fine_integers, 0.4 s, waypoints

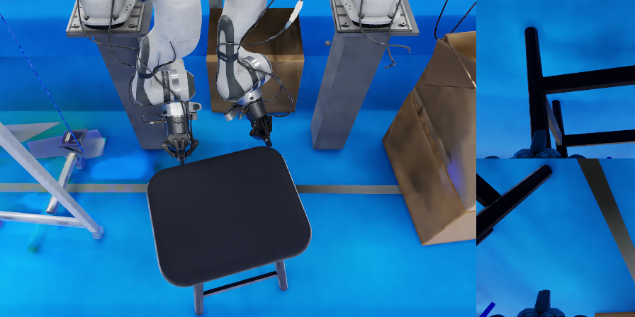R -278 -107 322, -50 -38 -78, 82 -50 -29, 0. L -366 193 326, -65 -6 -76, 9 -100 0, 0. Camera -1012 -10 1449, 51 1 -86, 0 -100 -1
-27829,-10680,32211,24659,15472,-10240,0,-36558,19301,32609,29155,1274,-10792,1

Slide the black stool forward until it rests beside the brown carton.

-29307,-6569,31938,28220,6819,-10446,31,-36571,19306,32633,29138,1268,-10763,0
